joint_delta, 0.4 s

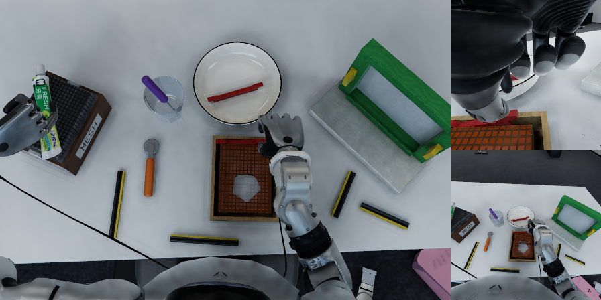R joints -10 -13 26 -17 -77 29 50, 320 -65 59, 9 38 -92, -100 0 -10, 18, tips 7 -77 135, 5 -108 134, 13 -74 87, 27 -78 83, 40 -81 75. L joints -20 83 -25 33 100 -20 69, 326 339 169, 79 18 -59, 25 -97 3, 54, tips -9 62 136, -10 131 133, 5 79 82, 19 82 79, 34 82 75. Camera 61 -6 947, 25 1 -97, 4 -100 0

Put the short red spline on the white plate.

R516510508547515482438504t500500500i500500500 L500500500500500500500504i500500500
